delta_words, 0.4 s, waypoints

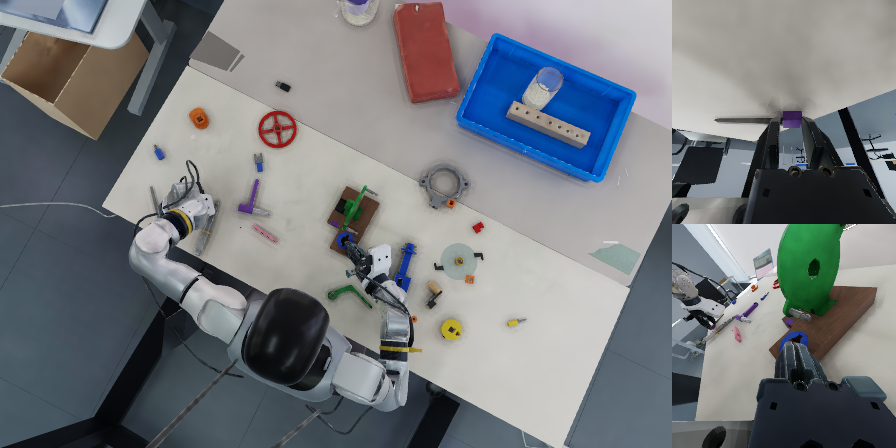R 29 1432 203, -55 31 78, 80 45 39, 0. L -394 1455 264, -47 87 -15, 26 -2 -96, 22. Camera 1468, 0 98 17, 100 0 0

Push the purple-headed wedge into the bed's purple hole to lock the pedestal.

R left 2 down 9 near 4 tipnear 2 L right 43 up 49 away 6 tipnear 1 cw 3 tipright 9 close 22
